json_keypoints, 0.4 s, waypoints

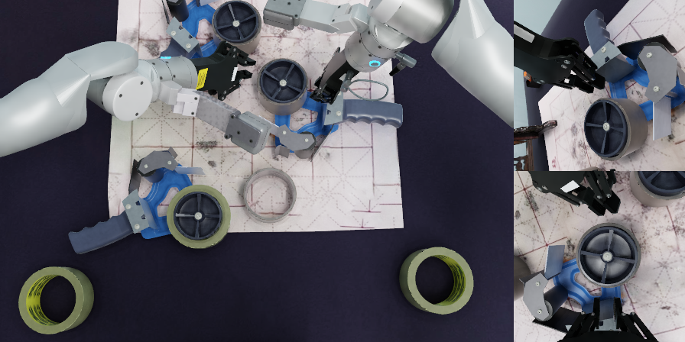R 457 -85 69, -1 29 -96, 93 -35 -12, 16. L 496 32 61, 40 -60 -69, -71 27 -65, 14. Camera 165 2 828, 20 2 -98, 1 -100 -1
{"right": {"points": [458.4, -119.7, 183.7, 440.3, -78.5, 71.0, 473.6, -91.0, 66.8]}, "left": {"points": [448.1, 104.5, 144.4, 483.8, 36.7, 50.5, 507.8, 27.6, 72.2]}}

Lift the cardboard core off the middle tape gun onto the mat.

{"right": {"points": [459.1, -111.7, 159.5, 441.1, -70.8, 46.7, 473.4, -83.0, 42.5]}, "left": {"points": [443.4, 96.9, 118.7, 478.1, 29.6, 24.1, 503.0, 20.0, 46.4]}}
